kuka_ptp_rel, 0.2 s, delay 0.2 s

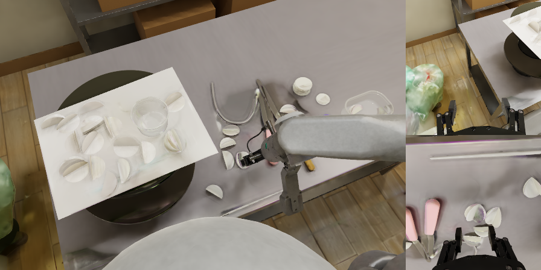R joints 110 72 -129 -128 -37 -24 57, 340 -245 86, 28 3 -96, 1 100 3, 41. L joints 71 46 -107 -121 -57 58 -63, 258 434 372, 76 -30 -58, -36 -93 1, 71. Camera 94 3 833, 43 -18 -89, -38 -92 0

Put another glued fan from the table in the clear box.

R: PTP_REL {A1 -1.55, A2 -2.87, A3 -0.34, A4 -1.35, A5 -9.48, A6 -3.32, A7 -6.12}
R: GRIP(40.2)
